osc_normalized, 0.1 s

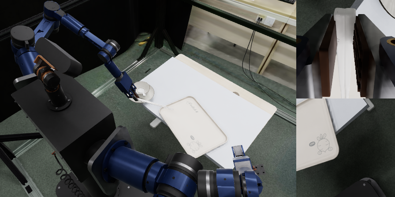R 245 -512 425, 56 7 -82, -53 -74 -42, 75. L 378 132 120, 27 -37 -89, 88 48 7, 10. Camera -160 -485 1104, 46 44 -77, 70 -72 0

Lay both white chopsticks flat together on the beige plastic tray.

[0.000, 0.000, 0.000, 0.000, 0.000, 0.000, -1.00, 0.032, -0.074, -0.037, 0.000, 0.003, -0.078, 0.88]
